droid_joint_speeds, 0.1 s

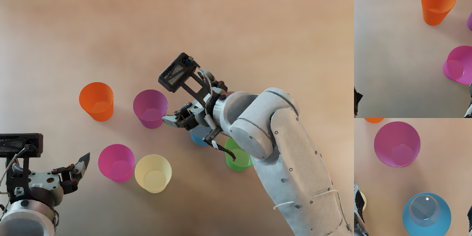R joints -55 -88 71 -91 -74 -16 69, 550 -28 161, 57 45 -69, 62 -78 0, 116. L joints 88 -85 -93 -126 78 -7 -63, 462 238 199, 82 -13 -56, -15 -99 1, 121. Camera 191 50 994, 36 -7 -93, -18 -98 0

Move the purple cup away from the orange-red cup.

[0.34, -0.21, -0.19, 0.89, -0.12, -0.14, -0.46, 0.12, 0.00, 0.00, 0.00, 0.00, 0.00, 0.00, 0.00, 0.00]
